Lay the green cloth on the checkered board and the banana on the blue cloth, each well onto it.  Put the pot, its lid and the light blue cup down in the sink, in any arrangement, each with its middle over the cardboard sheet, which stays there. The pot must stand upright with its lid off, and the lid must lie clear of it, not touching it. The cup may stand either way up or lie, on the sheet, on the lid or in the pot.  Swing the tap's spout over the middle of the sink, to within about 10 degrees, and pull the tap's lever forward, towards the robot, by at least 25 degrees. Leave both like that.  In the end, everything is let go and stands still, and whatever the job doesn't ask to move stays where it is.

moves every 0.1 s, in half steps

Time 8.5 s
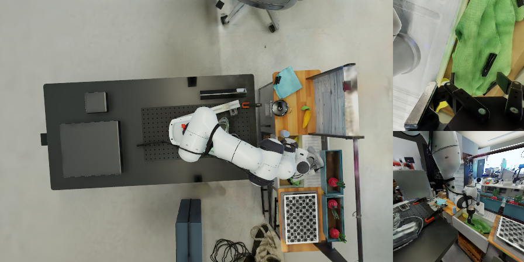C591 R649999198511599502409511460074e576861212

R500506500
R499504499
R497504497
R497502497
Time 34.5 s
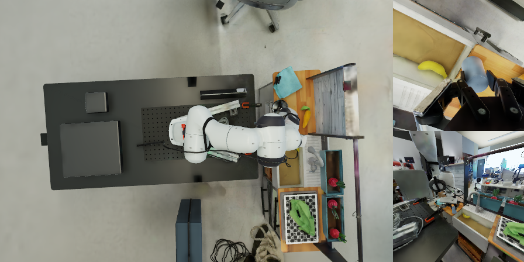C591 R632992238512599507450500586040e575831238

R503504500500498500460
R500504500500498500461
R500504500500498500461
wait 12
R500470494
R501438487
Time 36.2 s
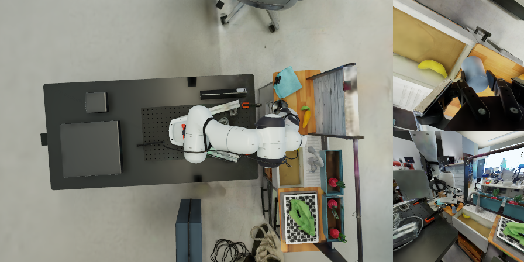C591 R632992238513599507449501586040e575831237

R507436459500498506490
R511438432499498510490
R507448414500500514490
R506462407500500514490
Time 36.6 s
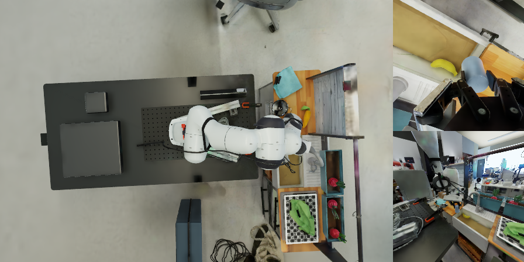C591 R636987228511599506449501586040e573828235

R504476408501502516490
R501484411503500514490
R501492411503500511490
R500500409503500508490
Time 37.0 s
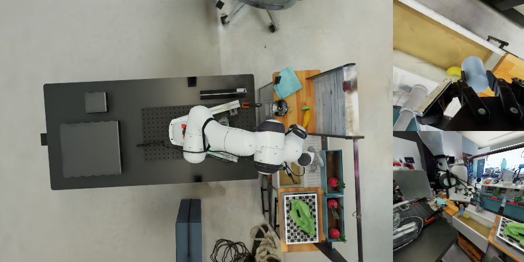C591 R637986214507600505449499586040e573828231

R500506409501500507490
R499510408501498507490
R500510409501498507490
R501510411503498508490
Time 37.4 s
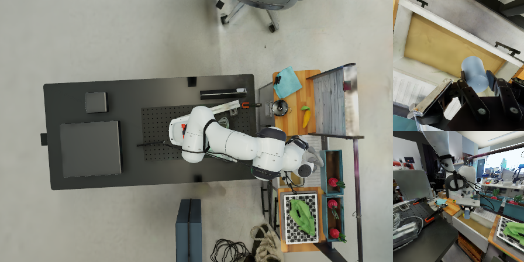C591 R637988199505600505450498586040e573832224

R501526419504498507490
R500542426503498506490
R500552438503498506490
R500566460503498506490
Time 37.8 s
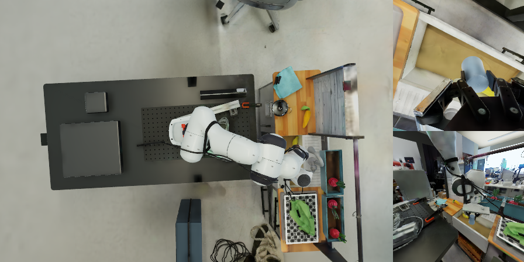C591 R636995187504600505450497586040e574838218

R501568482
R504562496
R507552504
R508538506
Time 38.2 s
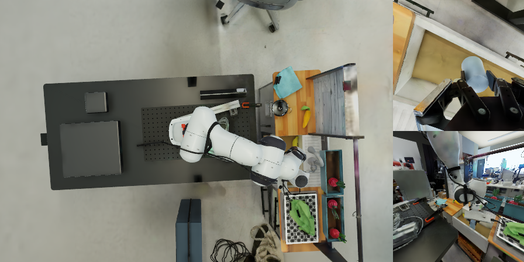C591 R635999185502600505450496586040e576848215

R510522504
R507512501
R504508501
R501506501
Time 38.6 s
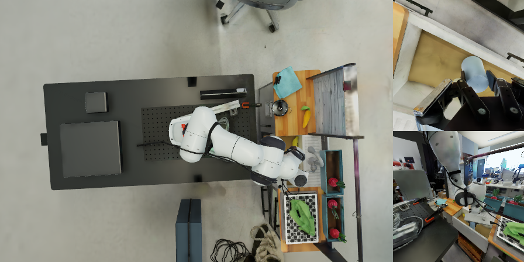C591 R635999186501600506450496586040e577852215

R499506501
R501506501
R504508501
R506504503
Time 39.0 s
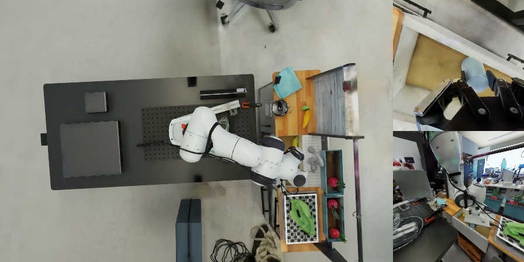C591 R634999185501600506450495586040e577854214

R507500501
R507496501
R506496503
R504496501
R504496501
R504496501
R503496503
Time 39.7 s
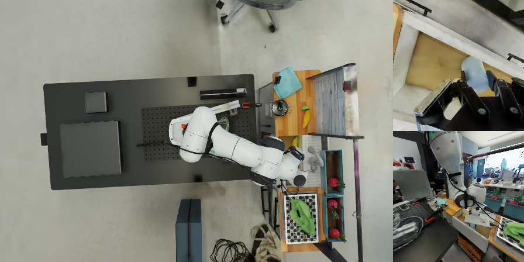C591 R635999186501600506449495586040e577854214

R501496501
R500496500
R500496500
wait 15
R496500501
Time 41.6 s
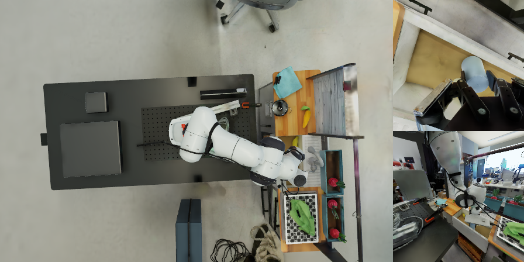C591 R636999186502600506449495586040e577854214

R496500501500500500517
R496500501500500500517
R496500501500500500517
R496500501500500500511
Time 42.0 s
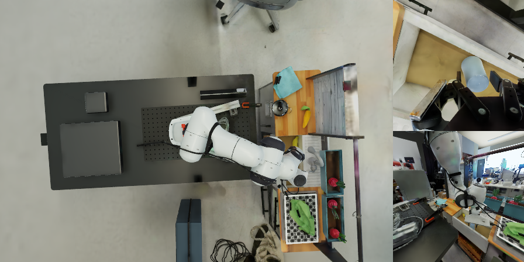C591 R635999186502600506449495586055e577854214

hold
hold
hold
hold
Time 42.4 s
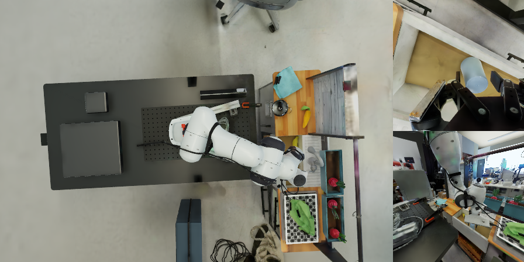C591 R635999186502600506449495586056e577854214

hold
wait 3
R501460501
R503420503
R504404510497488497495
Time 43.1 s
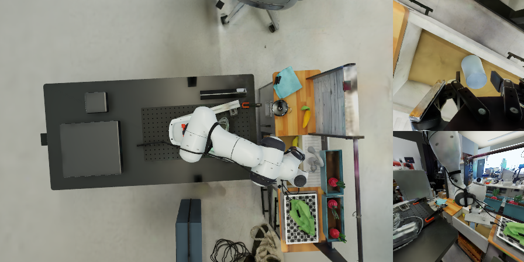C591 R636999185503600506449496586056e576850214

R504402518496478493495
R501418530493468490490
R500434537492462489494
R499446538490460487489
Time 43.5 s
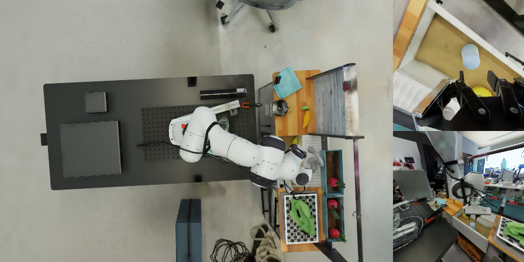C591 R638995189508600503436503577045e574839216

R500448534490458487494
R503448531490458487488
R506446528490458487493
R503460517493472490494
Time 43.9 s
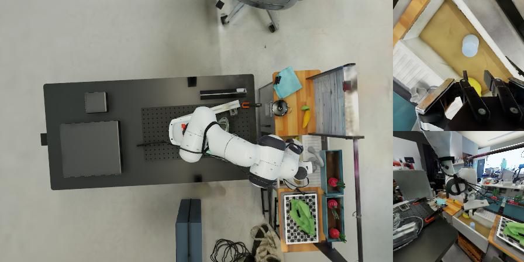C591 R640988194515599500422511561033e572833217

R499474507496484496500
R497488500499494499500
R499496496
R500500494
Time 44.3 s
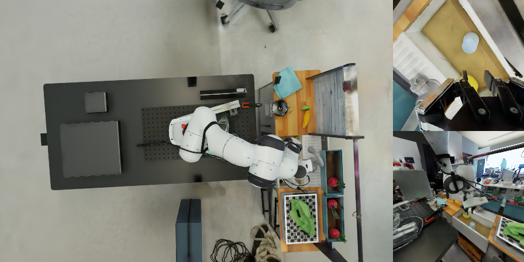C591 R639986195516599500419513557033e570830217

R501502496
R503502497
R503502497
R504502499
R504502499
R504502499
R504502499
R504502499
R504502499
R504502499
R504502499
hold
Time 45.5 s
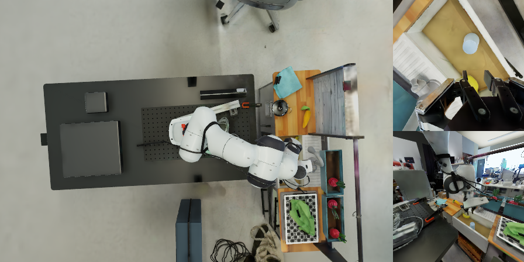C591 R639986194516599500419513557033e570830217

hold
hold
hold
hold
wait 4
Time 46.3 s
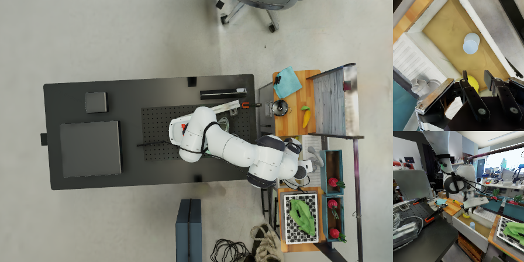C591 R639986194516599500419513557033e570830217

hold
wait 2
R500500503500498500500e501500501
R503506511500492497500e503504500
R507514524500484494500e504512499
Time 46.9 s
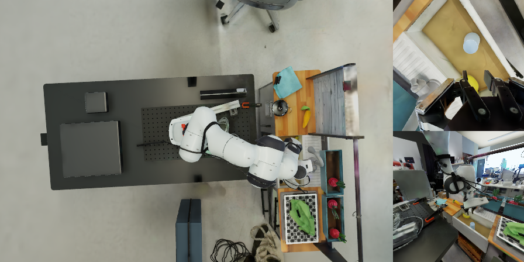C591 R640986195516599500418513556033e571831216

R511522537499474490500e508520494
R516530547497468486500e510530490
R516536552497464483500e511536489
R513538558494460480500e513542487
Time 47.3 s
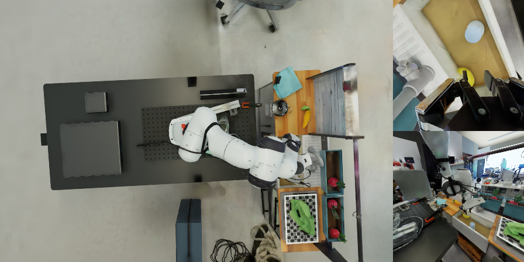C591 R642990203522598503411519542033e572835215

R510538558492456480500e511544486
R507534558489456480500e511546486
R503532554484458482500e510546484
R499528549483460483500e508544486
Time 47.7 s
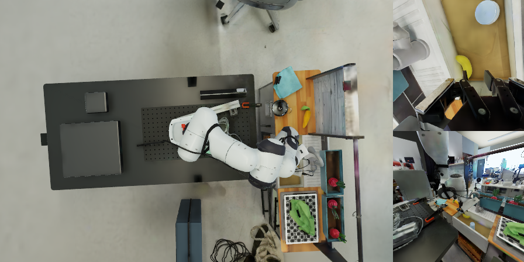C591 R645995212531595505407530520033e573841213

R493524544483462486500e507540487
R490518538483466489500e504536487
R489514528484472490500e501532487
R487512518486478494500e501526490
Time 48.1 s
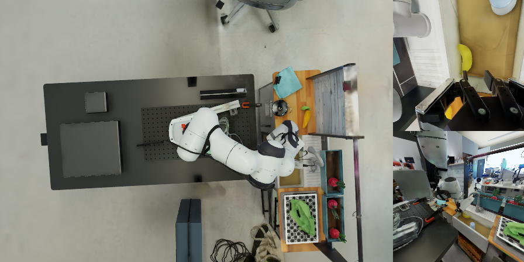C591 R645997219537593504407537502033e574846211

R486508508489486497500e501518493
R486506503493492499500e500510497
R490504499494496500500
R490504496
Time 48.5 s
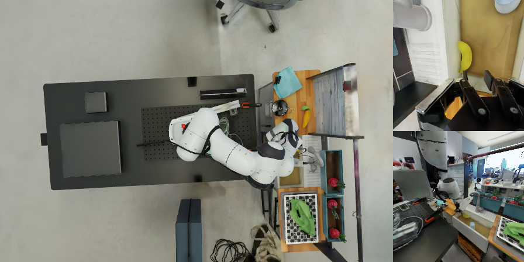C591 R645998220538592504408538497033e574848210

R490502496
R490502496
R490504496
R489504497
R490502499
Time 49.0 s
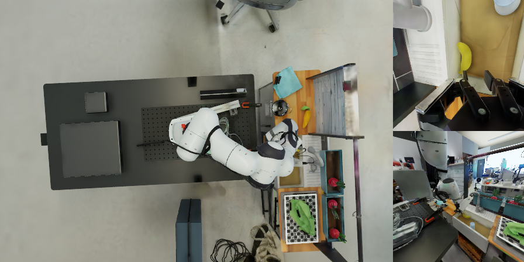C591 R644998220538592503408538496033e574848210

R492500500
R494498500
R496496501
R499496501
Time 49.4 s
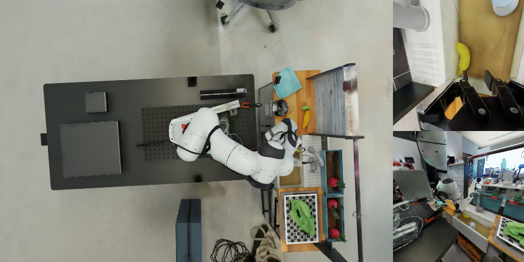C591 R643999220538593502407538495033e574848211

R500496500
R500496500
R501496499
R501494499
R500494500
R500496500
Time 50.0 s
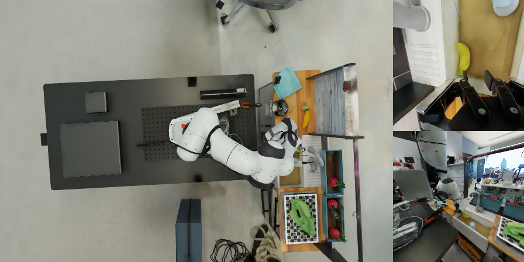C591 R644998220538593502408538495033e574848211

hold
hold
hold
hold
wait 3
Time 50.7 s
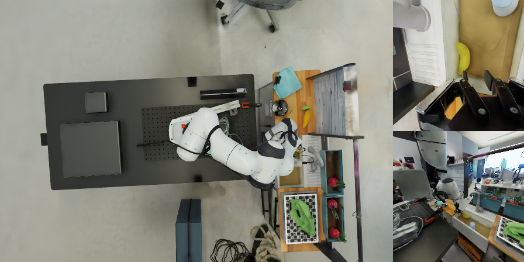C591 R643998220538593502408538495033e574848211

R516526501500500497500
R533550501500500494500
R535556501500500494500
R549578501500500492500
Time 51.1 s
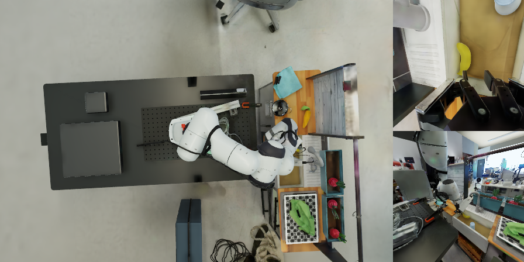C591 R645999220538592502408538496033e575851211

R558592501500500489500
R558588499500500489500
R555588496500500489500
R550580493500500489500
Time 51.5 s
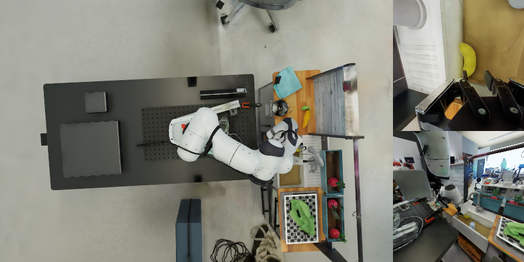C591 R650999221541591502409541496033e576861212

R545572494499500490500
R537558494500500492500
R531554494500500494500
R525548494
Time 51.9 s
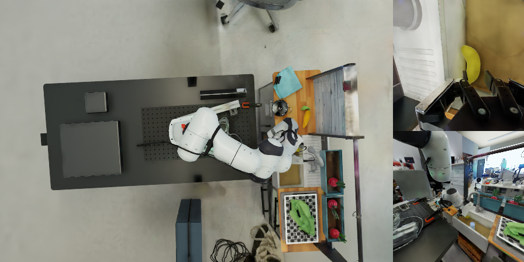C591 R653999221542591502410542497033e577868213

R521546496
R518540496
R516540496
R514542494
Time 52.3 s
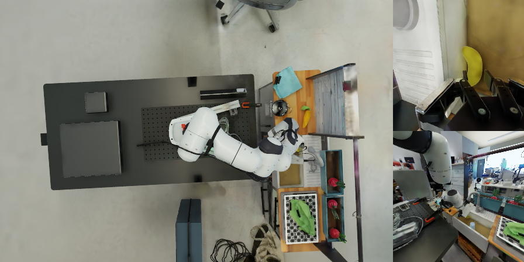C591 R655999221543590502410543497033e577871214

R513544496
R511544494
R511540494
R510534496
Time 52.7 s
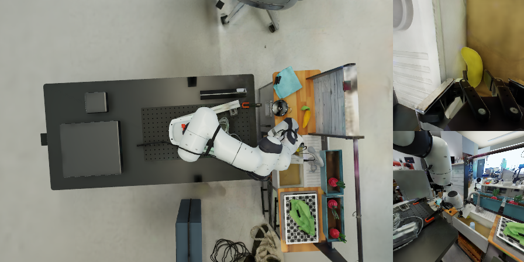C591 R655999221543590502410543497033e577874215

R508528494
R508526494
R507524496
R507524496
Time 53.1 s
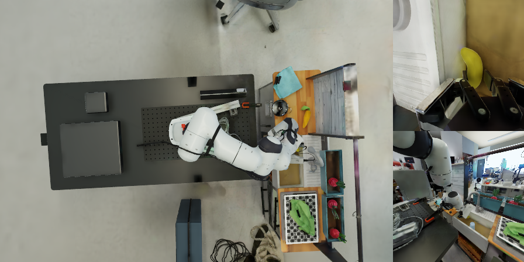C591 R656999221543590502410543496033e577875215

R507520496
R507514496
R500500500
hold
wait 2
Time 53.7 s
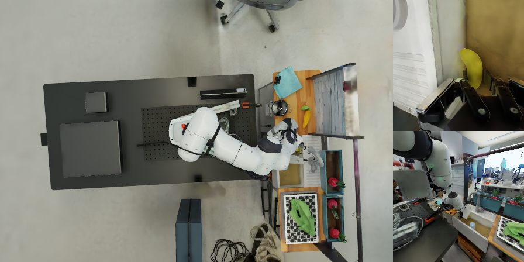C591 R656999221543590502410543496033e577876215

R500500500500500500467
R500500500500500500467
R500500500500500500470
R500500500500500500474
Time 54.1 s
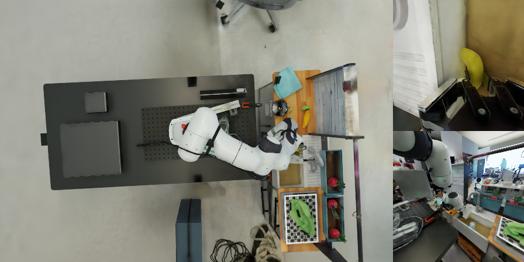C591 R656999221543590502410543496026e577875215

R500500500500500500475
R500500500500500500475
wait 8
R489478500
R477454500
R459416499500502506490
R442378499501506513490
R425346501503508520490
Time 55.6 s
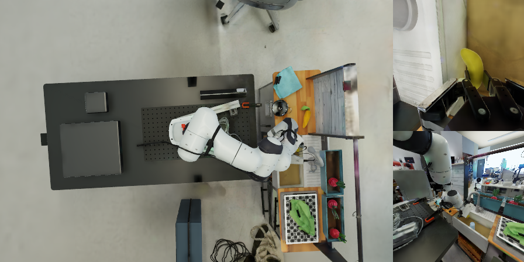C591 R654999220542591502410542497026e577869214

R431368501504508518490
R418358506504508524490
R411364530504514527490
R405360552506520531490
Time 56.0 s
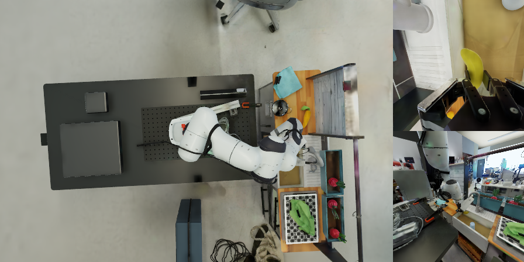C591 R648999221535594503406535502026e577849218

R422386549504516524490
R435402565503518520490
R442424569503520517490
R443438574504524518490
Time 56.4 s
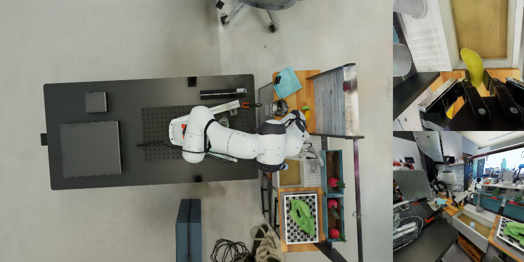C591 R644989231528596503404527509026e576834232

R453452558503520514490
R460456565504520510490e475444585
R463460571506522508490e473452578
R462464578507526510490
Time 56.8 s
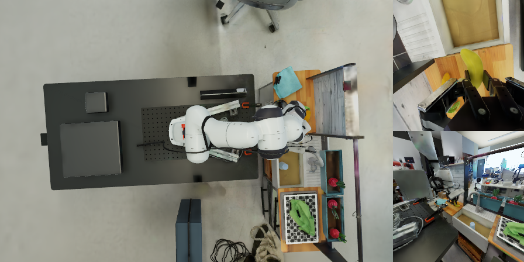C591 R641985243523597502404522519025e574829247

R466468559506522508490
R470470566506522506490
R472474574506524506490
R470478581507526504490
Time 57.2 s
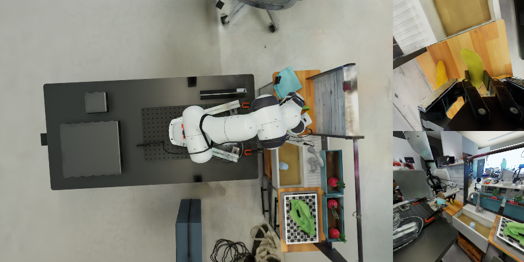C591 R639984255521598503406519529025e572828258

R473480564504522504490
R476480569506522503490
R479482572507524504490
R483484582507526504490
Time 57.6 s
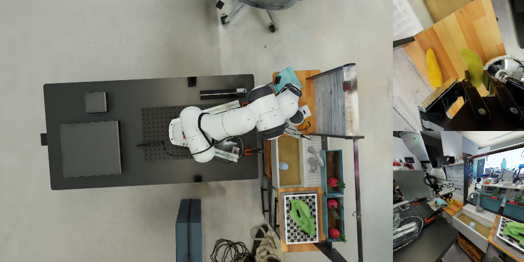C591 R637984267519598503409517538025e569828267

R486482565506522503490
R489484571506522503490
R489488574507524504490
R490490583507526504490
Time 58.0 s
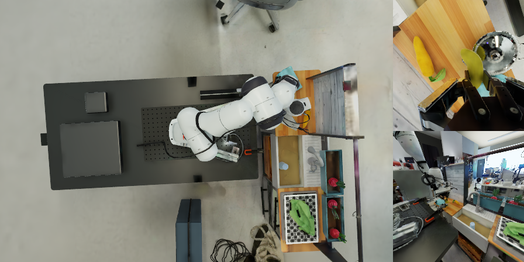C591 R636983277518598504412514546025e566827275

R493492564506522503490
R493496569506522503490
R491502571506524503490
R493504581506528503490
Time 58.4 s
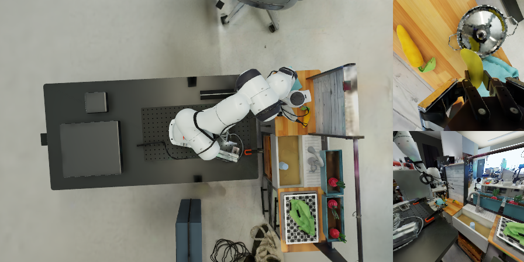C591 R635982290517598505418511556025e561828284

R496504564504522501490
R496510566504520501490
R497518571504520501490
R499522578504522501490
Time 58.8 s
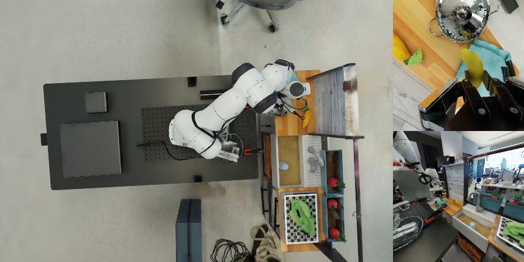C591 R634983302516598506423509563025e557831291

R501520561504518501490
R500536557503514500490
R503554551501512501490
R504566549501512501490
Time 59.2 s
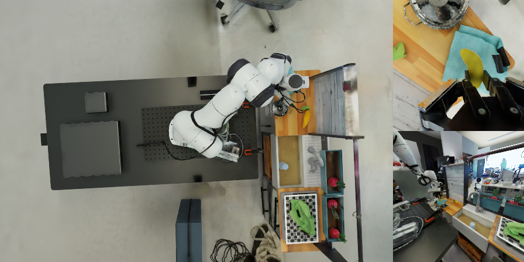C591 R634988312516598506427508567025e555837297

R506562534500510500490
R506556517500506500490
R506540503
R508526497
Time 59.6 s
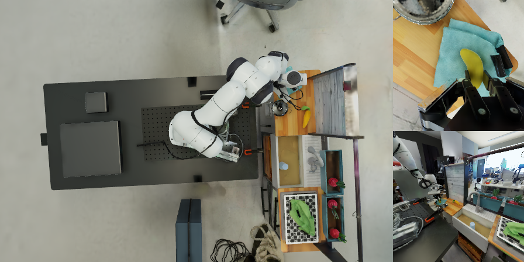C591 R634996316516599505427508568025e555844300

R507512496
R506508497
R501508496
R500508494
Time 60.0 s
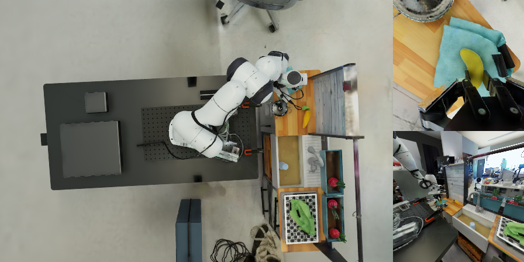C591 R634996316516599505427508568025e556845300

R500508494503506500514
R500508494503506500514
R500508494501504499514
R500506497501502499507
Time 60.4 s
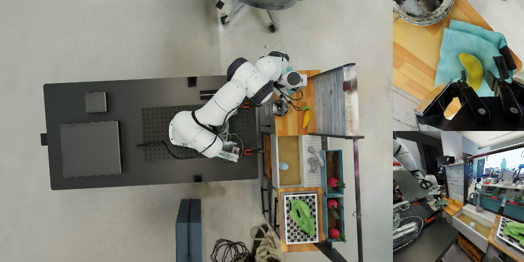C591 R634997315516599505429508570039e556846300

hold
R501494504
R501492504
R501492501
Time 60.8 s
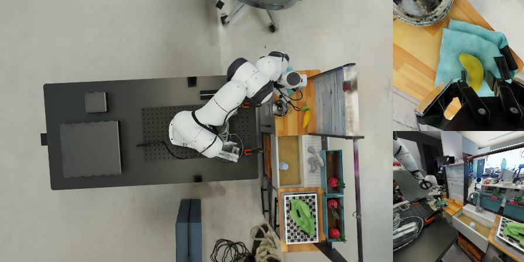C591 R635998315517598506429508570039e556847300

R500494500
R499494499
R497494500
R496462496
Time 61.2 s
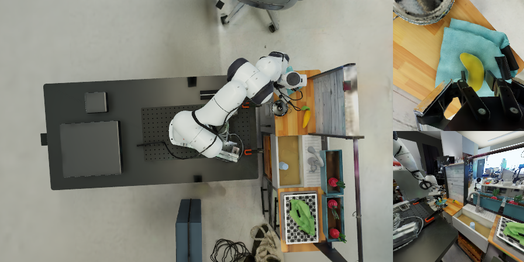C591 R635998315517598506429508570039e556846299

R494428492
R493404482501508504500
R489388469499514507500
R483388458499524513500
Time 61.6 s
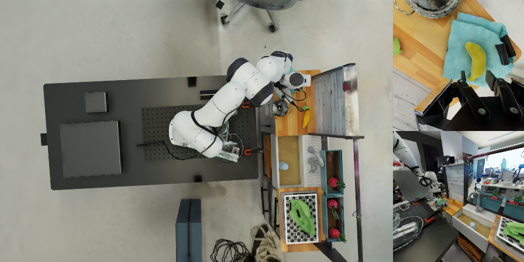C591 R638987314519598507431508572039e555839298

R476394453499532516500e456406490
R470426462497526514500
R469456472497516511500
R467482479496510510500
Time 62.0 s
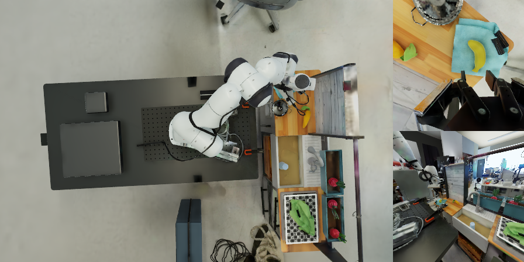C591 R638976311517598508439504579039e552830296

R470494484494506508500
R473498487493504507500
R479496490493504507500
R483494494494504506500
